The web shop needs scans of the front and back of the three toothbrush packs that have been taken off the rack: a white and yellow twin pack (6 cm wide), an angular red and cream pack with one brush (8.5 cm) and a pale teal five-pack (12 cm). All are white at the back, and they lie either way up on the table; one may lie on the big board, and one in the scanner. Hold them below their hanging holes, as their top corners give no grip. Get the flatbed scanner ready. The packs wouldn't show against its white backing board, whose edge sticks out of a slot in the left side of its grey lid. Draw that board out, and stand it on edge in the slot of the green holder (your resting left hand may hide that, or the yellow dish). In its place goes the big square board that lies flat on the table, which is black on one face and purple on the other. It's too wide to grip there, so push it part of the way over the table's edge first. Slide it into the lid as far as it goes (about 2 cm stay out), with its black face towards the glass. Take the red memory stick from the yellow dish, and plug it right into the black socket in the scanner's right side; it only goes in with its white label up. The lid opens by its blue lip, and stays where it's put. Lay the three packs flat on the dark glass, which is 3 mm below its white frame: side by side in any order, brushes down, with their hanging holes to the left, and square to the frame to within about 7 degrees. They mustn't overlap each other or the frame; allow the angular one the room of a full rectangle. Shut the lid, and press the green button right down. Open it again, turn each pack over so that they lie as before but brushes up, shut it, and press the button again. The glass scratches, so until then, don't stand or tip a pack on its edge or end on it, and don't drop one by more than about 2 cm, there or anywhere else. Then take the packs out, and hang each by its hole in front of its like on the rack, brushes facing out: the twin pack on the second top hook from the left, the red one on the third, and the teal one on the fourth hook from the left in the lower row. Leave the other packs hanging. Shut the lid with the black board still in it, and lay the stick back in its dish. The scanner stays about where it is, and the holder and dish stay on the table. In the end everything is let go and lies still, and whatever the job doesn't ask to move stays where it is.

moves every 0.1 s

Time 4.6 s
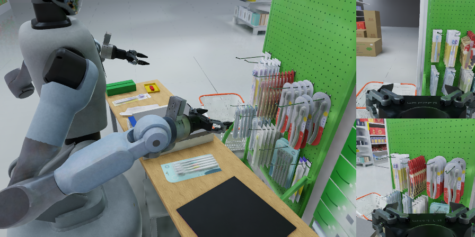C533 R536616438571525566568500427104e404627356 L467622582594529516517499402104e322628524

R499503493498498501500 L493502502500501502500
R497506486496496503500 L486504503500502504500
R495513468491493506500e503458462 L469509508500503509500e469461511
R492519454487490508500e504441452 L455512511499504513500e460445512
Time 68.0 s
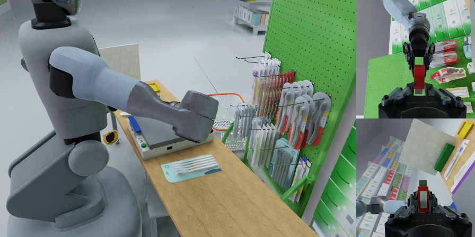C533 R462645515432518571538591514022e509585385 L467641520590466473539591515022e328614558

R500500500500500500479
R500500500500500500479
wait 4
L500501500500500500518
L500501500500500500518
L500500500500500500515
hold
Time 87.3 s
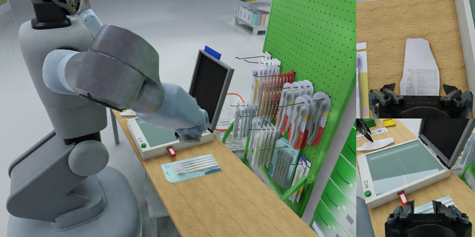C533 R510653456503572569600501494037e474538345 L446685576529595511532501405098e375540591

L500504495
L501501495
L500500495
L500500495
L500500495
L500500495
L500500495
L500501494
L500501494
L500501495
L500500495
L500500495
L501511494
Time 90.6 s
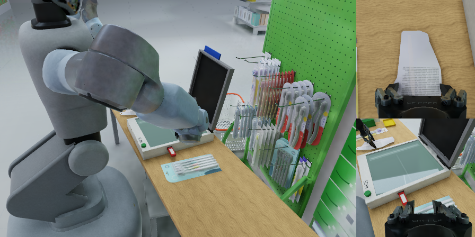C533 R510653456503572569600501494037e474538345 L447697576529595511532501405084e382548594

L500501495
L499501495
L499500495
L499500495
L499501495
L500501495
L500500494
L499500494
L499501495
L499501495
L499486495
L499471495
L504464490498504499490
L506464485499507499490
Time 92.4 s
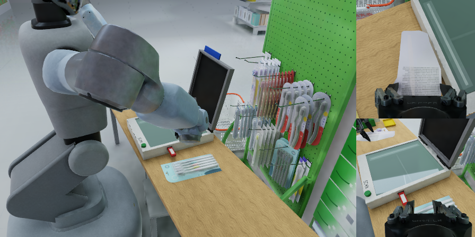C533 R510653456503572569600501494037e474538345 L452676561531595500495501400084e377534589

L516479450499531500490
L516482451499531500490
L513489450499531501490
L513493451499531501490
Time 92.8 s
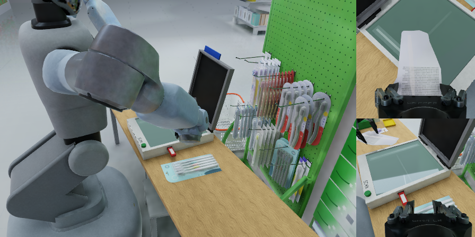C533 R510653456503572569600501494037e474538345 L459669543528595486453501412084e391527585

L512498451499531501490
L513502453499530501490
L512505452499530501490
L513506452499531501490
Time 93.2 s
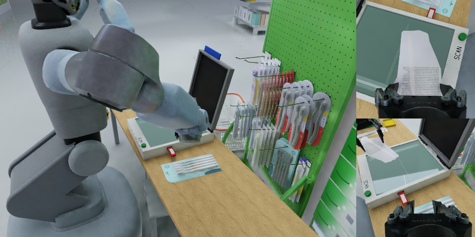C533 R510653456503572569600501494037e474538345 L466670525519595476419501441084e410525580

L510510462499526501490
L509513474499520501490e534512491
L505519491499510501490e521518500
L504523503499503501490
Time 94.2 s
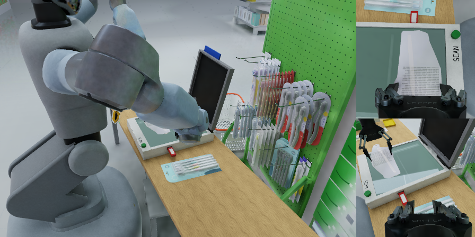C533 R510653456503572569600501494037e474538345 L471678519513595472408501460084e424531576

L494501496
L495501497
L496501498
L496501498
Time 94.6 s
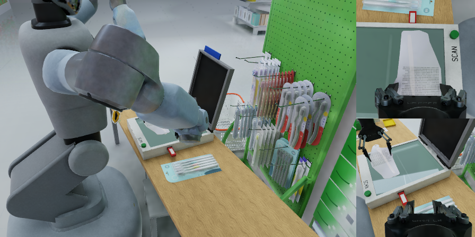C533 R510653456503572569600501494037e474538345 L471678519513595472408501461084e424531576

L497500498
L497500498
L497500498
L498500499
L498500499
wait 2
L498503494
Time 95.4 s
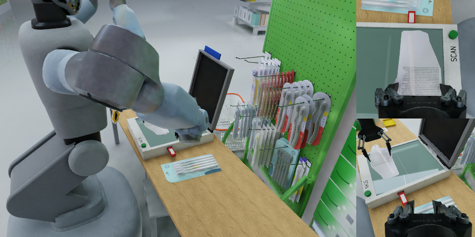C533 R510653456503572569600501494037e474538345 L470678519512595472408500461084e424531576

L497506490
L496507487
L496507487
L497507492
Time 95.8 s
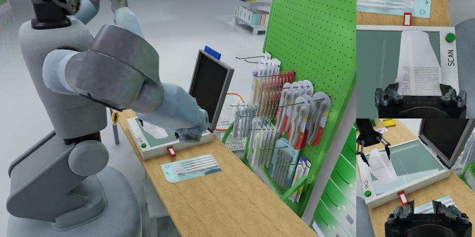C533 R510653456503572569600501494037e474538345 L469681514512595472408500461084e428533576

L498507497
L500508499
L501510500
L501508500
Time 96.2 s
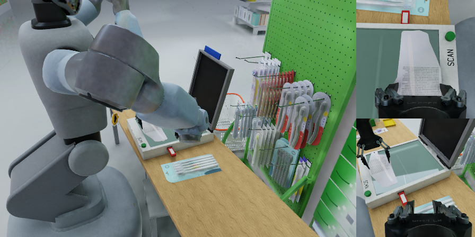C533 R510653456503572569600501494037e474538345 L468684514512595472408500461084e429535576

L501505500
L502502500
Le497503503
Le497503503
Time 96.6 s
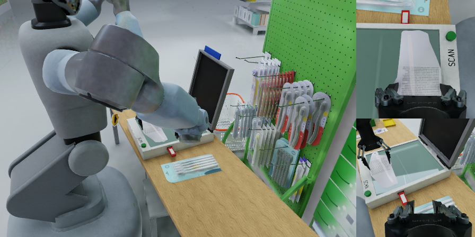C533 R510653456503572569600501494037e474538345 L469685513512595472408500462084e430537576

hold
hold
hold
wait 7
L500501502499500500514
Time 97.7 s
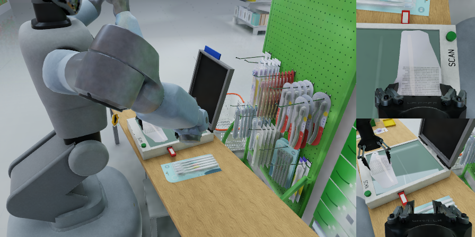C533 R510653456503572569600501494037e474538345 L469685513512595471408500461084e429537576

L500501502499500500507
L500501501500499500505
hold
hold
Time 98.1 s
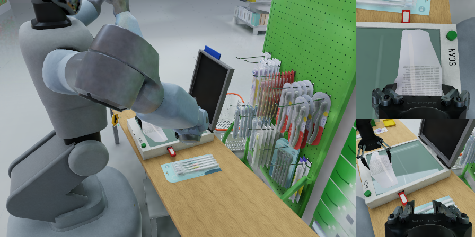C533 R510653456503572569600501494037e474538345 L469685514512595471408500461091e428537577

hold
L499486501
L499472502
L499465507500498499500
L497466510500496498500
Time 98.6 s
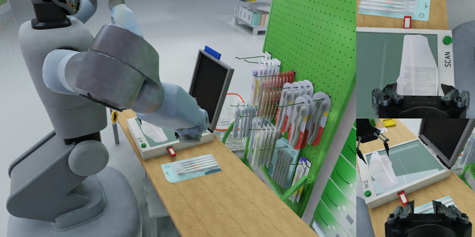C533 R510653456503572569600501494037e474538345 L468675515513595471409500459091e420531578

L487481528499487497500
L478495544499478496500
L469504555498472496460e412519531
L467505557498471495460e400526525
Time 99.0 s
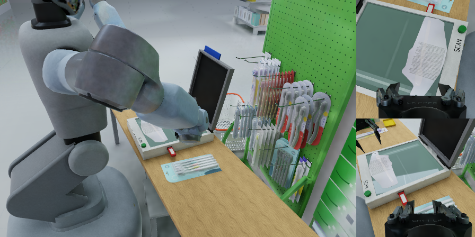C533 R510653456503572569600501494037e474538345 L460673534528593477426505433071e393532587

L467506559497469494462
L468505559497469494481
L470504559498469494492
L470504560498470494500
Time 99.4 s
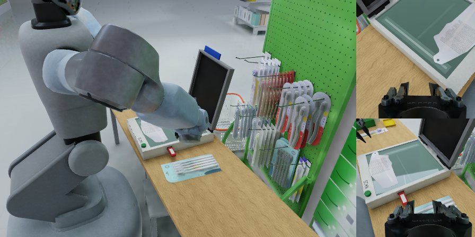C533 R510653456503572569600501494037e474538345 L447675558544589488463506407043e361537587

L468505563499470495500e481479485
L466506567500470496500e488483488
L467506564499470495500
L465507565499470495500
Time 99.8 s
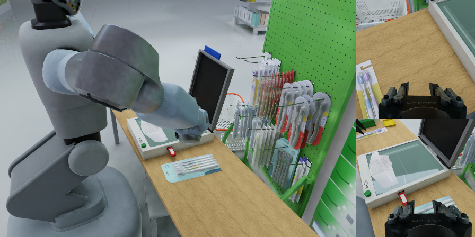C533 R510653456503572569600501494037e474538345 L435677583552585507507504400042e356531583

L465507565499470495500
L465506566499470495500
L474511553500476496500
L483517539500483497500
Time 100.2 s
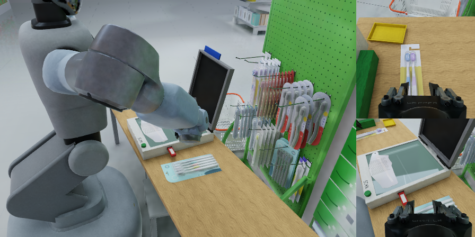C533 R510653456503572569600501494037e474538345 L424681606551582525543501410042e353533583

L494517520499492498500
L500514510
L502507502
L501503501
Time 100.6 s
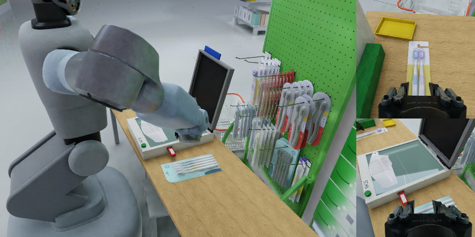C533 R510653456503572569600501494037e474538345 L423686609551582527547500412042e351539585

hold
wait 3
L502510501
L504520501
L503519501
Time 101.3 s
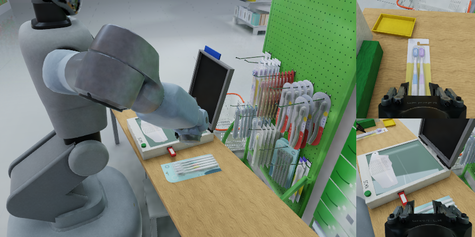C533 R510653456503572569600501494037e474538345 L424691609551582527547500412042e350544586

L502513502
L502511503
L502513502
L502509502
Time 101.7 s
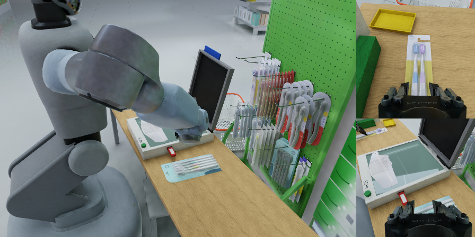C533 R510653456503572569600501494037e474538345 L425695610551582527547500412042e349550587

L501504501
L500501501500500500460
L500500500500500500460
L500500500500500500471
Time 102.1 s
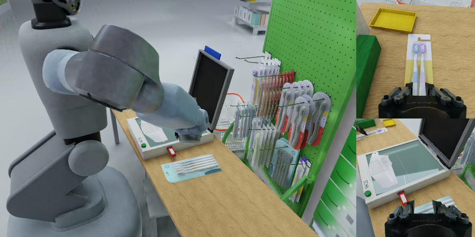C533 R510653456503572569600501494037e474538345 L425696610550582527547500412026e349551587

L500500500500500500475
L500500500500500500475
L500500499500500500475
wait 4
R498499505502501503540 L500485500
R497498510503503506540 L500471500
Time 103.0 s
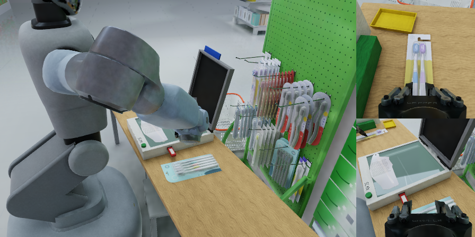C533 R509652456502571570600502494048e474539345 L425695610550582527548500412026e349549587

R493496522505507513532 L506463496498501498490
R490493532507509518513e510529497 L510464489495500496490
R488492539510511522500e517524505 L520469475488499491490
R487492540510512524500 L529475463481499486490
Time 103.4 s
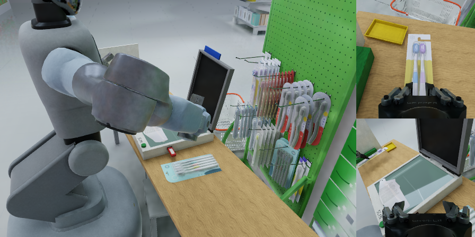C533 R506649469495563577595528483079e478549345 L429681605555581520548489413026e351536583

R486494540509513525500 L535477456477499484490
R486495541509512524500 L535477456477499484490
R486495541510512525500 L537477455477499483490
R485495541510512525500e525518522 L536478454476498483490
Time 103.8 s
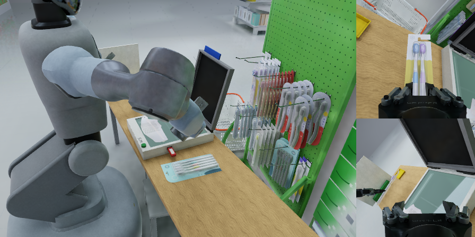C533 R500645488491545589569567473079e492551357 L445671582575566491540444428026e348539583

R485494541509512524500e523523521 L536478455475498483490
R485493541509512525500 L536478455475499483490
R483492543510512526500 L536478455476499483490
R482493545511512526500 L537477454476498483490
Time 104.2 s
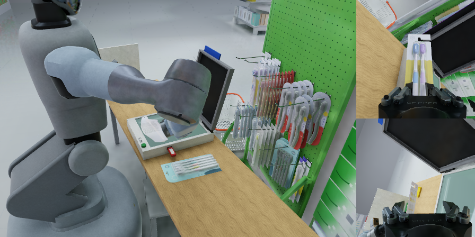C533 R495641506495528596534591475079e502560367 L460661561588539473524414455026e346554586

R484496539508509520500e516534524 L537477454475498483490
R488499533506506515500e511534518 L537476453475498482490
R496500523503504508500 L537476455475498482490
R498502516 L536476454475499482490
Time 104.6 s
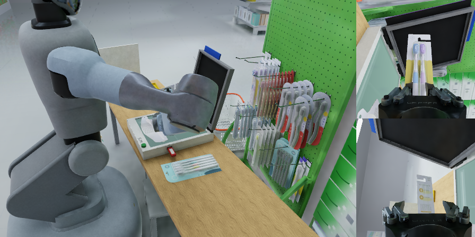C533 R491641518498521598515597480079e507570375 L473653543594509467505401486026e345576587

R501501508 L534478459477499484490
R501501502e498509496 L532479463478498485490e504573477
Re496510492 L523484476485498489490e502554479
R502501499 L513491485491499493490
